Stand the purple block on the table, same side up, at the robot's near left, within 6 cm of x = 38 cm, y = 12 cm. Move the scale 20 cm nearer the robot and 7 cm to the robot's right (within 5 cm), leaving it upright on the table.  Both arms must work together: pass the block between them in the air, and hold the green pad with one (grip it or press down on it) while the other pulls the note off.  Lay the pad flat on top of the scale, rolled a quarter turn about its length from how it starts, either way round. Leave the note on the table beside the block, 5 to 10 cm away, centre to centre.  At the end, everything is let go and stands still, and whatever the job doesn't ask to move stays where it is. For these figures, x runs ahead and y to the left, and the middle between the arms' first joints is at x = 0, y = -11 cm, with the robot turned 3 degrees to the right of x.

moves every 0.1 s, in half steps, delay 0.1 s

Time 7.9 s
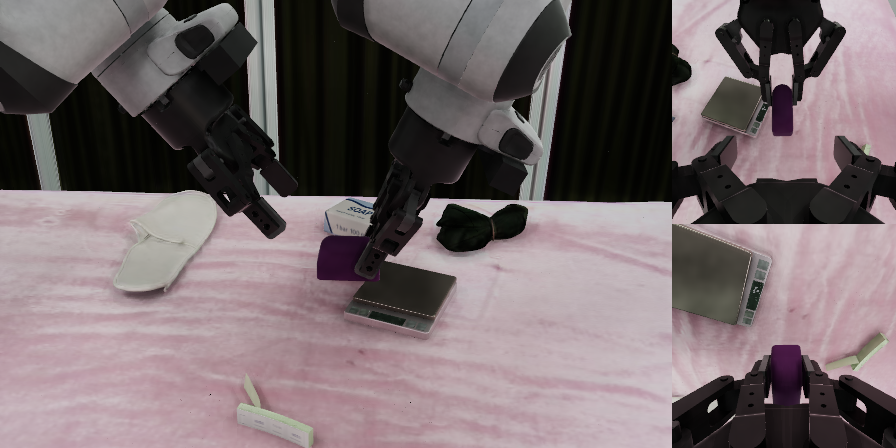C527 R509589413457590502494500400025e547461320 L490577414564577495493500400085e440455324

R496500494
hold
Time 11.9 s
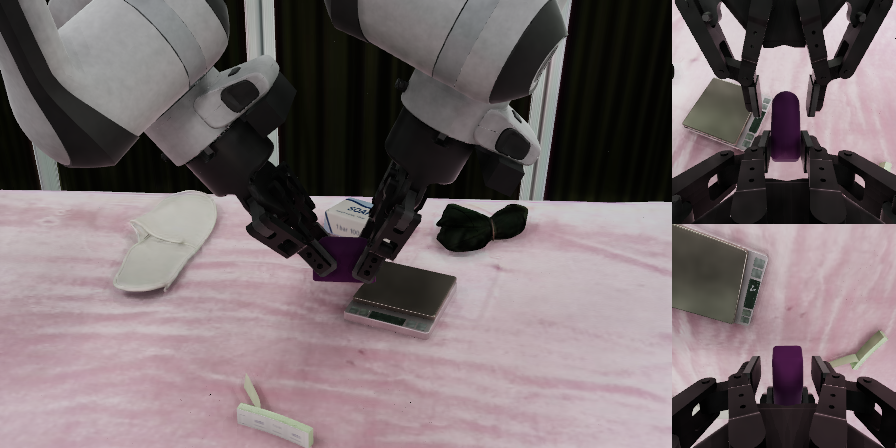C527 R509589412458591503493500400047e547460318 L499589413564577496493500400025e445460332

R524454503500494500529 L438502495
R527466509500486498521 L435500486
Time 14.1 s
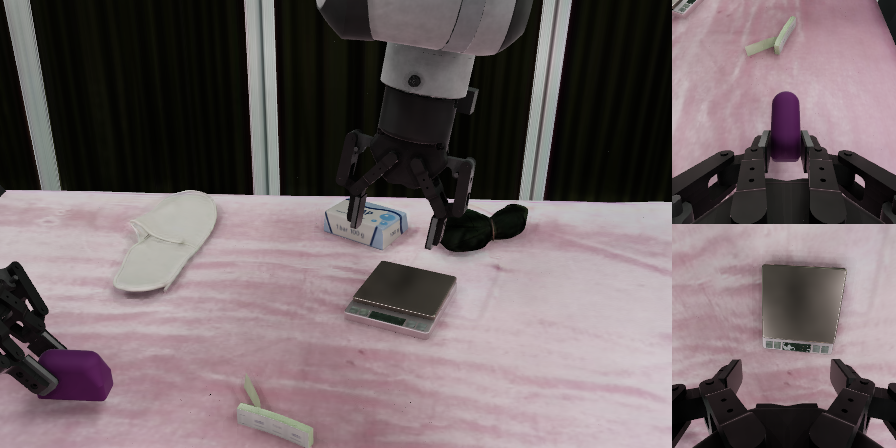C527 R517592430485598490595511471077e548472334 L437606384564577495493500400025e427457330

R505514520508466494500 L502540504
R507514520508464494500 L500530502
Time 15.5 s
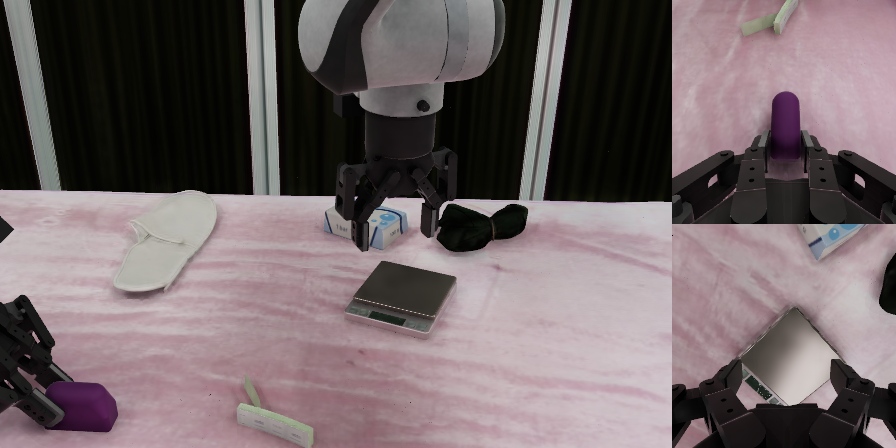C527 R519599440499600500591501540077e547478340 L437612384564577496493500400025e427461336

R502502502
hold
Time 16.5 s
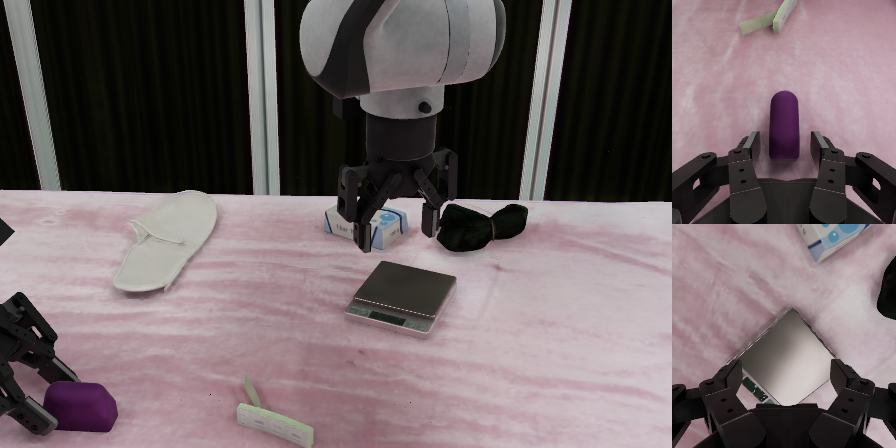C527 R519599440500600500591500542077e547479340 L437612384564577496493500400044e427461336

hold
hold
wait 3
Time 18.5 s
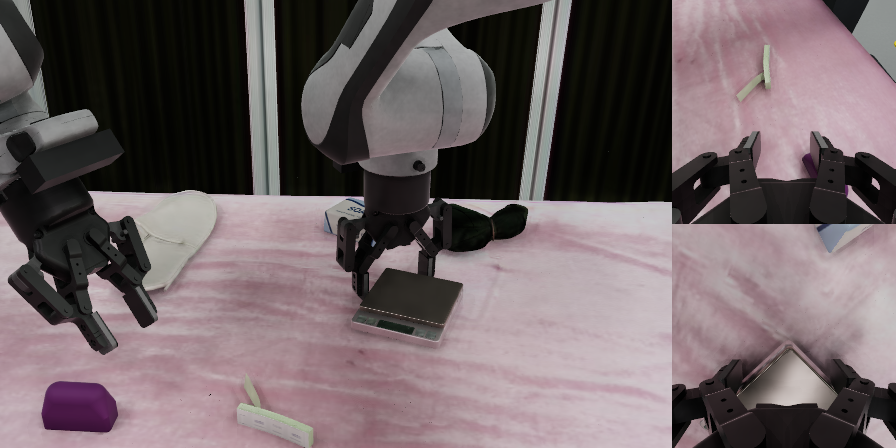C527 R520616440501600499591500541077e546488346 L454598393551578463448494415045e434461335

R518500429 L554504529496536502500
R518498429 L552506529494536504500
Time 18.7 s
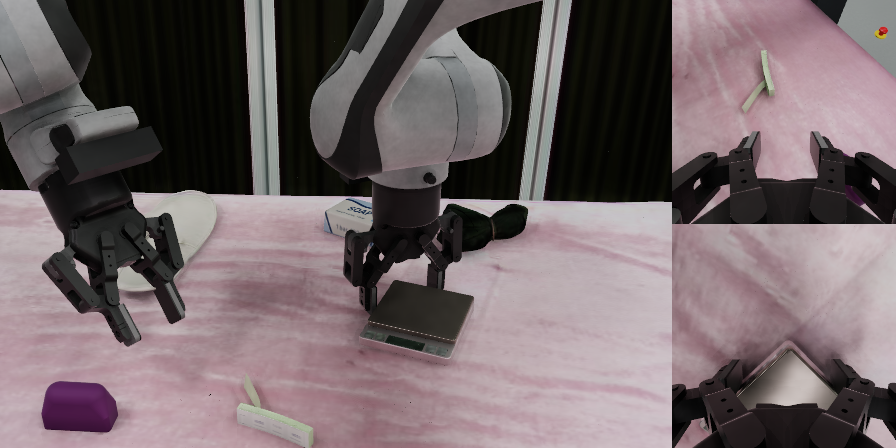C527 R522616431500600499591500541077e548482342 L461598397543578454434492425045e438464340

R518498429 L550506531494536504500
R518498429 L554506533494538502500
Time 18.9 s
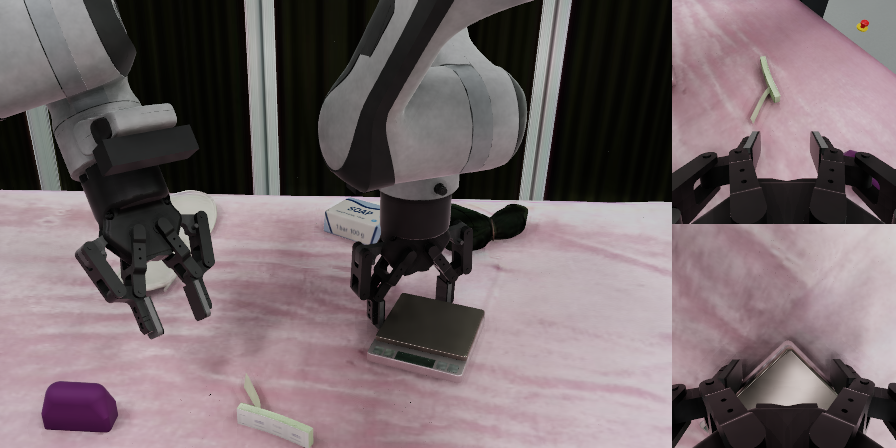C527 R524616424500600499591500541077e549478339 L466599399535578447425490435045e441468344

R518498427 L552504531494538502500
R518498429 L546504530494534502500
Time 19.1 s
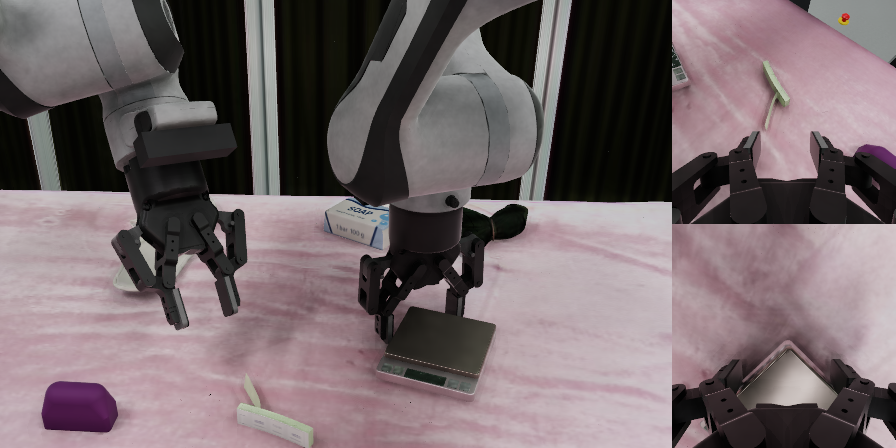C527 R525616418500600499591500541077e549475337 L471599401529577443418488444045e444471347

R520498429 L542504528496528502500
R520498429 L521504515498516500500
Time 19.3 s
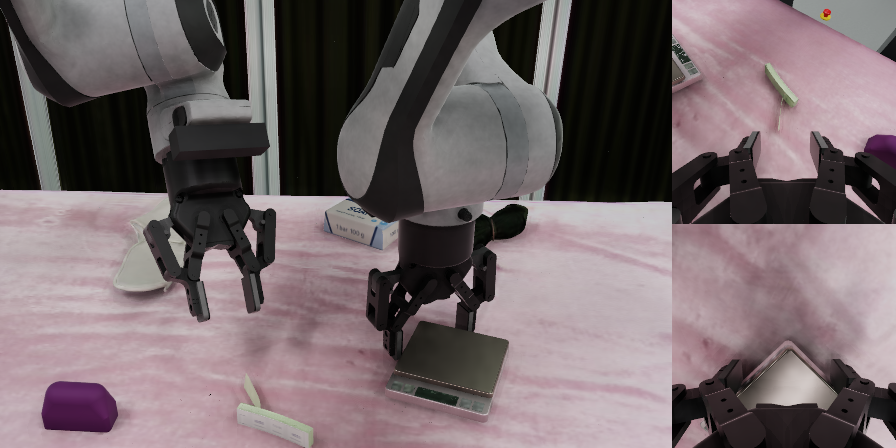C527 R527616411500600499591500541077e550472334 L476599404521576439412487454045e447475350

R518498429 L504502506
R516498435 L494502498
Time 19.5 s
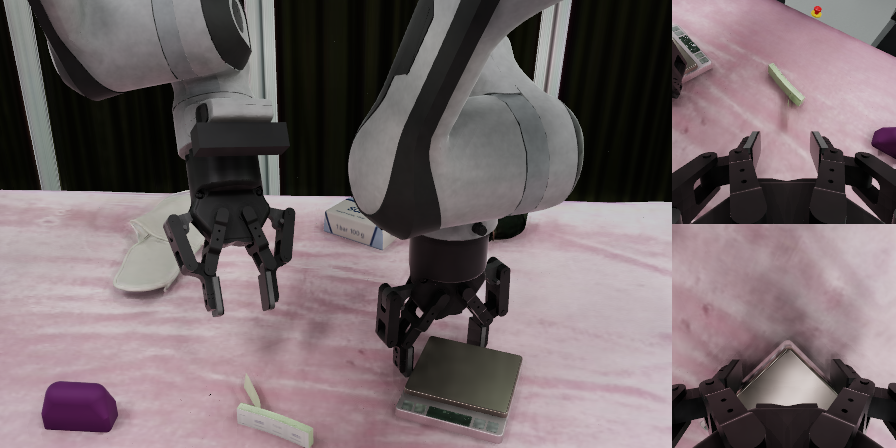C527 R529616404500600499591500541077e551469330 L478599406517576437410486458045e448478352

R515498441
R507484474
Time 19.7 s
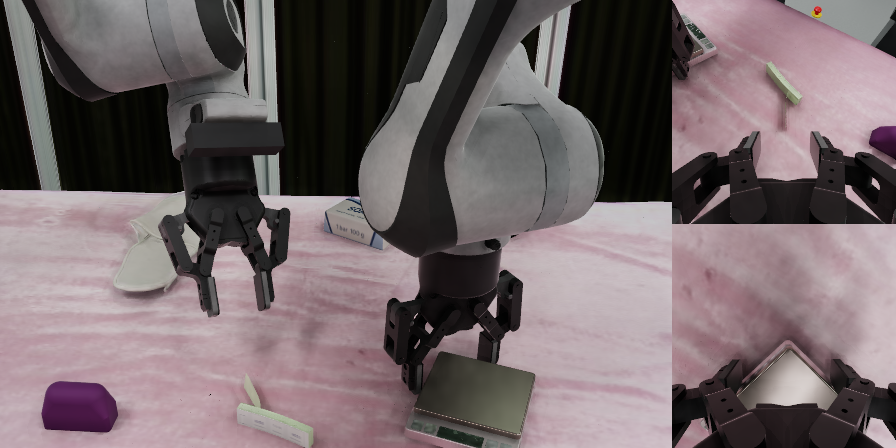C527 R531616398500600499591500541077e551466328 L477599406518576437410486458045e448477352

R496468502
R495456512
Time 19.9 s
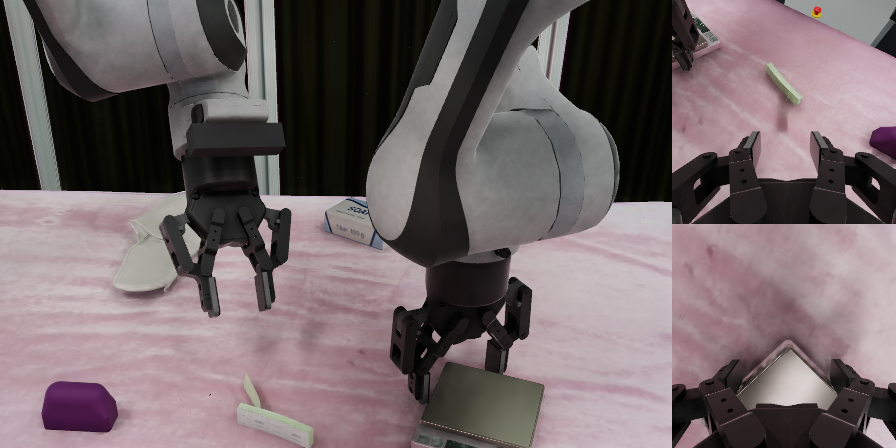C527 R531614396500600500591500541077e552464325 L477599405518576437410486458045e448477352

R498462500
R502472494
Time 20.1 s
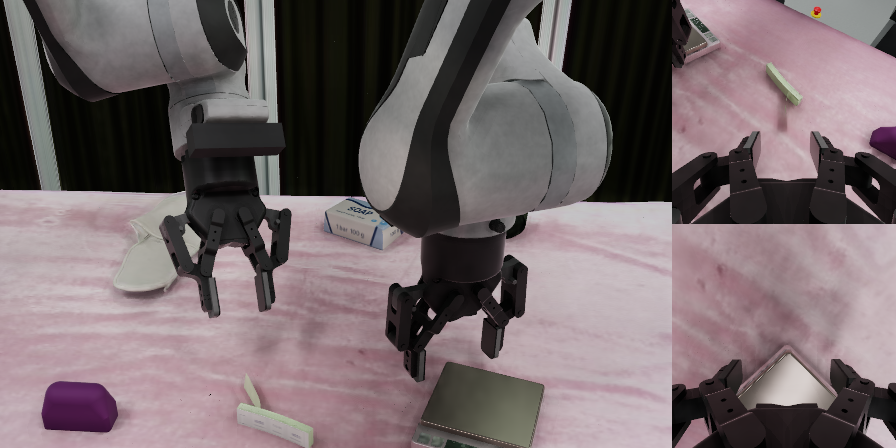C527 R531610397501600500591500541077e552463323 L477599405518576437410486458045e448477352

R500478496
R500482496
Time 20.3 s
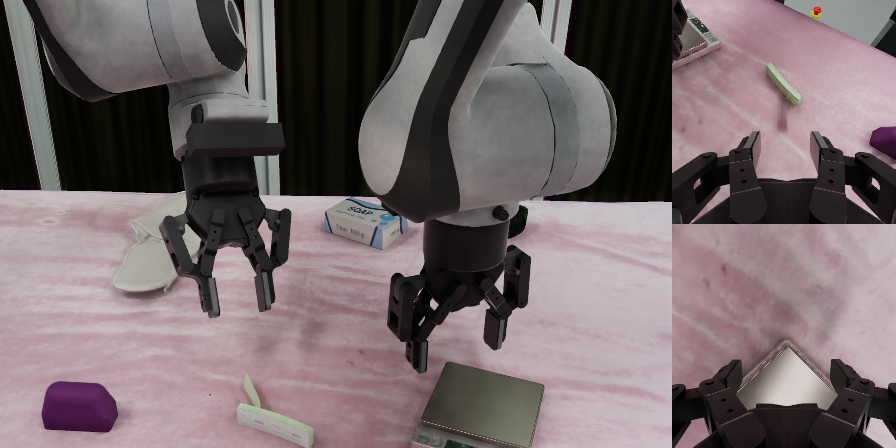C527 R531607397501600500591500541077e552461320 L477599405518576437410486458045e448477352

R500482496
R500484496
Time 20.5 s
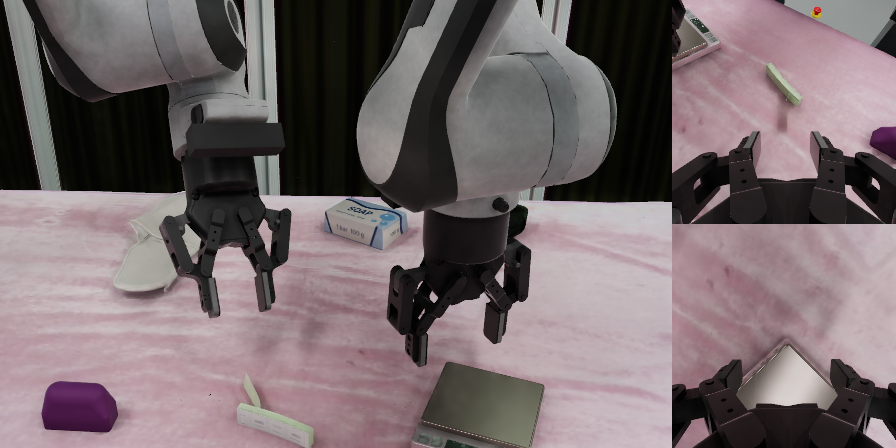C527 R531605397501600500591500541077e552460319 L477599405518576437410486458045e448477352

R500484498
R500484496
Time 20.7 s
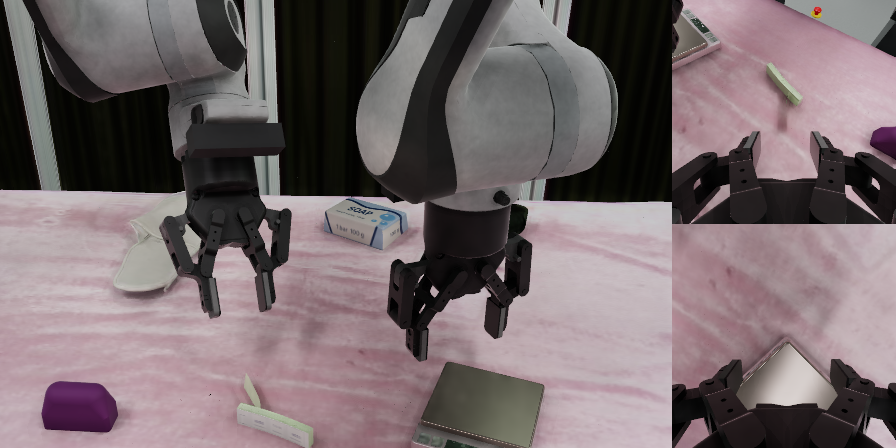C527 R531604397501600500591500541077e552459318 L477599405518576437410486458045e448477352

R500488496
R500494496
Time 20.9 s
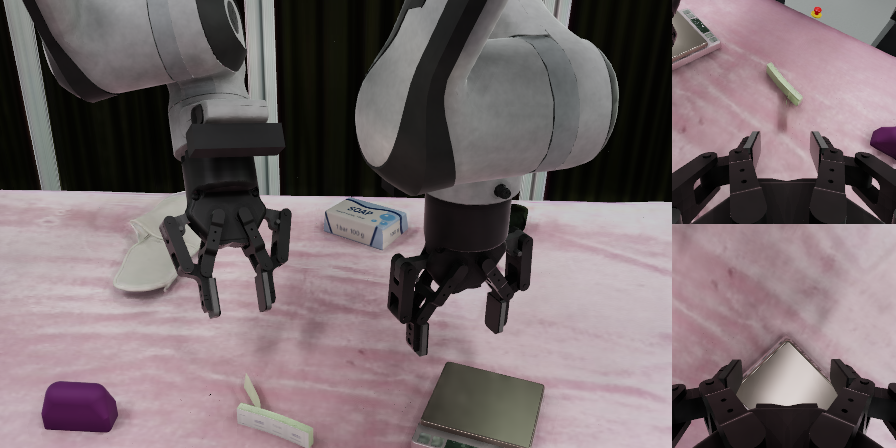C527 R531602397501600500591500541077e552459317 L477599405518576437410486458045e448477352

hold
hold
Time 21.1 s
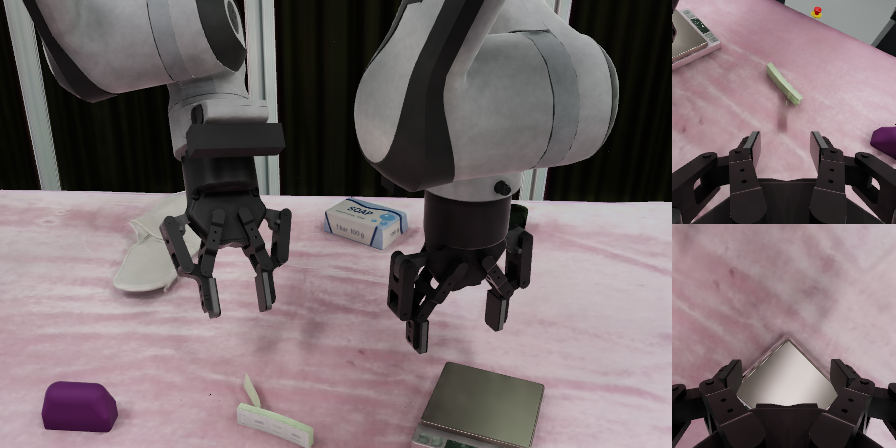C527 R531602397501600500591500541077e552459317 L477599405518576437410486458045e448477352

hold
hold
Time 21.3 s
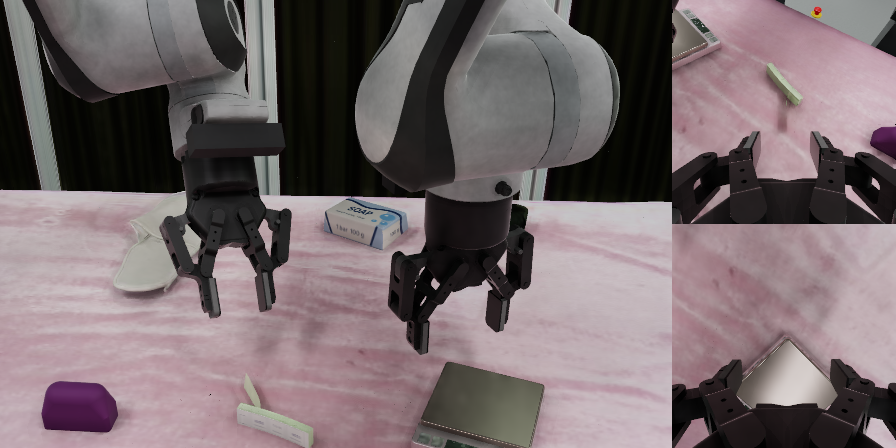C527 R531602397500600499591500541077e552459317 L477599405518576437410486458045e448477352

hold
hold
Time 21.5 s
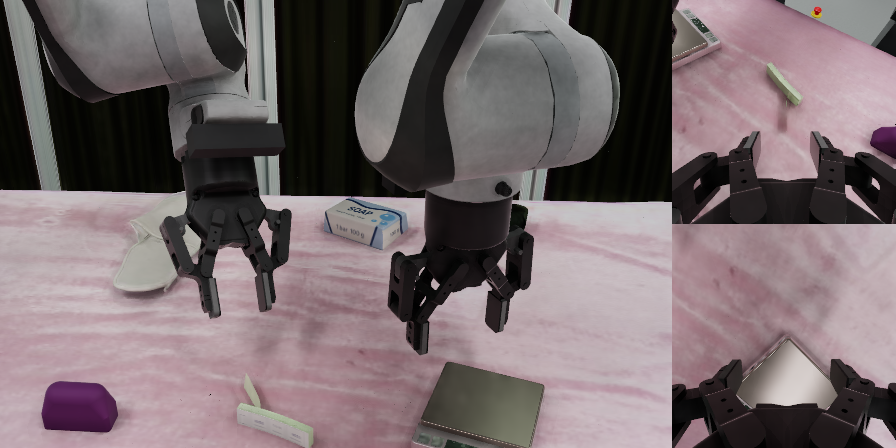C527 R531602397500600499591500541077e552459317 L477599405518576437410486458045e448477352

R481500491508510500508
R463500482514520501508
R444502471518526499505
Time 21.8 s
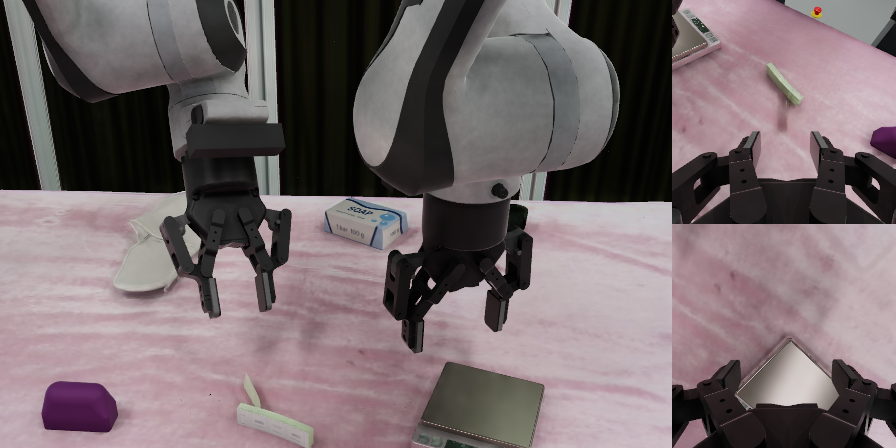C527 R527602395500600504594499534085e550458315 L477599405518576437410486458045e448477352

R444502471518530499500
R445502477520530497500
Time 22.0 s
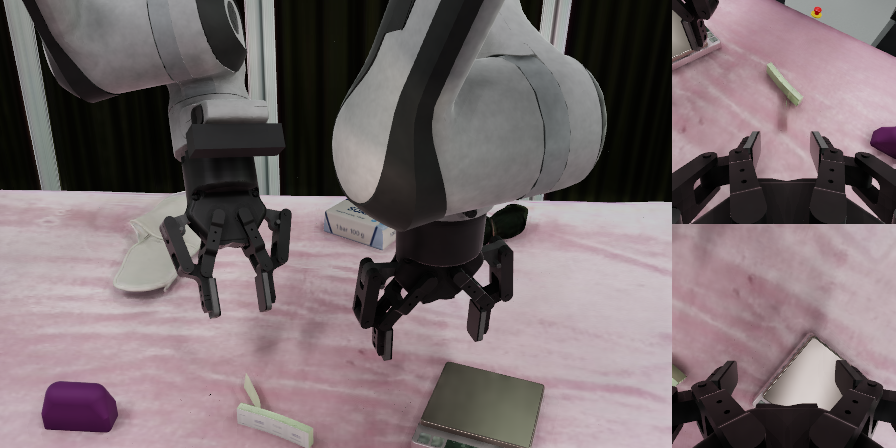C527 R522602393500600509597498526085e548457314 L477599405518576437410486458045e448477352

R446504473520530497500
R446502473522530497500
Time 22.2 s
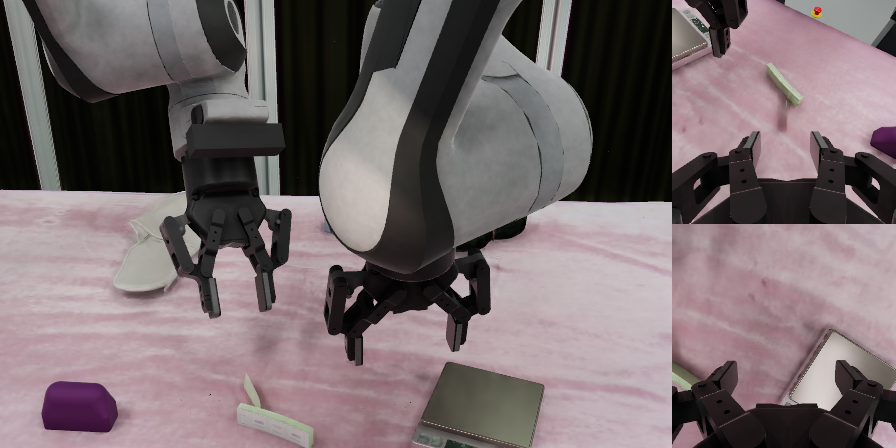C527 R515603389503598517599495512085e544457312 L477599405518576437410486458045e448477352

R451502477520528499500
R469500488514518499500
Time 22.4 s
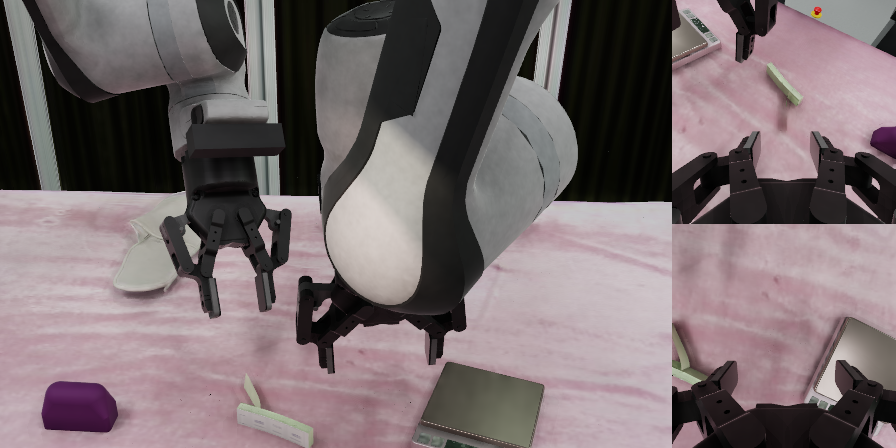C527 R511603387504597522600495504085e541457311 L477599405518576437410486458045e448477352

R465502486514518499500
R459502484516524499500
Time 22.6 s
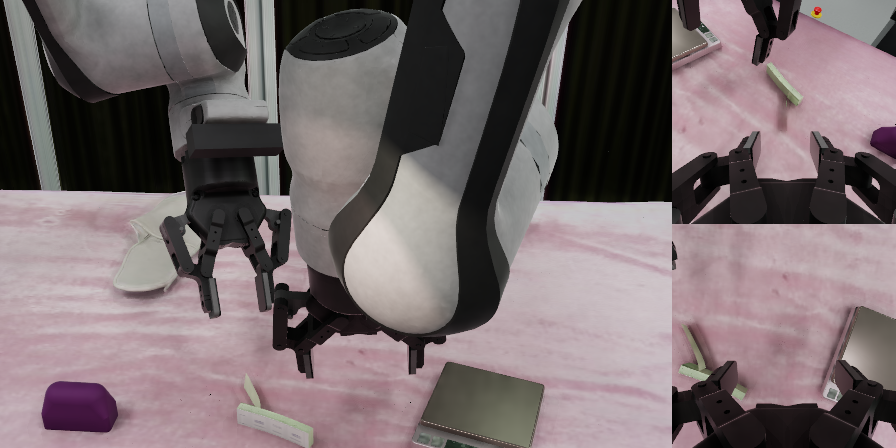C527 R507603385506596527600495494085e538457309 L477599405518576437410486458045e448477352

R461504484514518497500
R461504486514520497500
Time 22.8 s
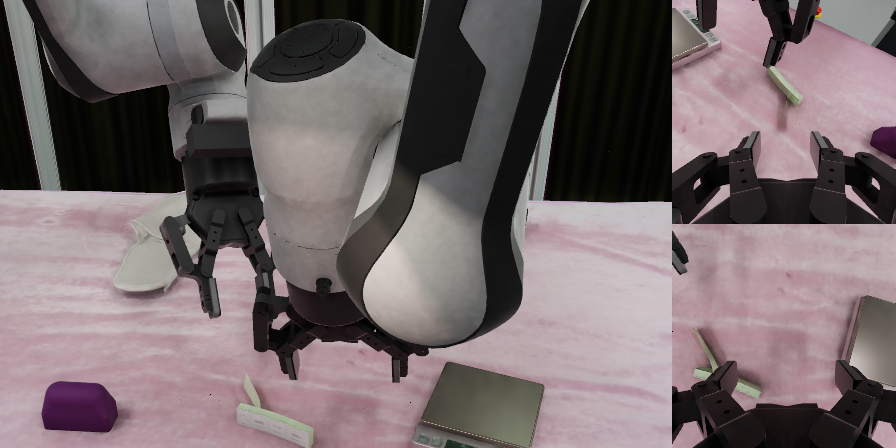C527 R502603383508595531599495488085e536457308 L477599405518576437410486458045e448478352

R463500490516526499500
R467502488514516497500
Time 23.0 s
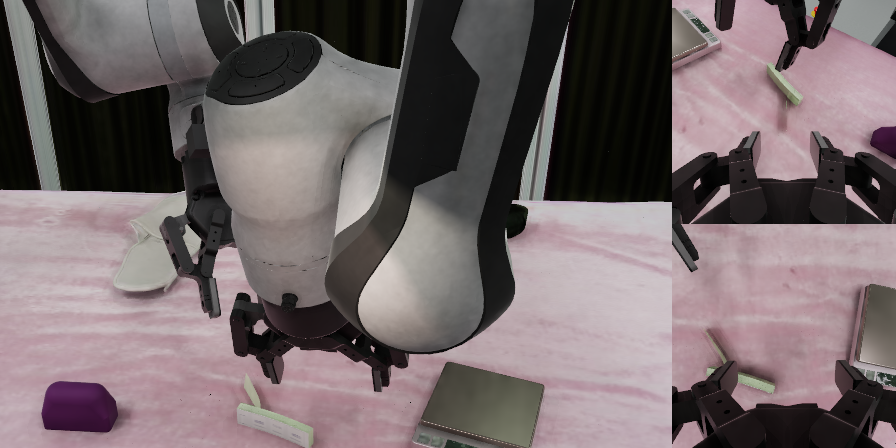C527 R499603382511593534598496480085e533457307 L477599405518576437410486458045e448478352

R467502486512514497500
R478502495510516499500
